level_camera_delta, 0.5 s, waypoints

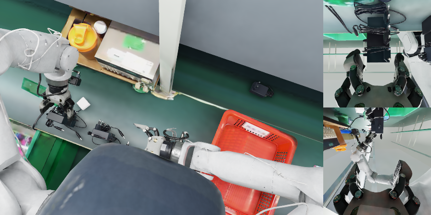R -103 803 41, -94 21 26, -27 -1 -96, 100. L -374 892 139, -24 73 -63, 94 0 -35, 86. Camera 1002, 0 98 18, 100 0 0

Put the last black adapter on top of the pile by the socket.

R500500500500500500501 L510464527508500498500
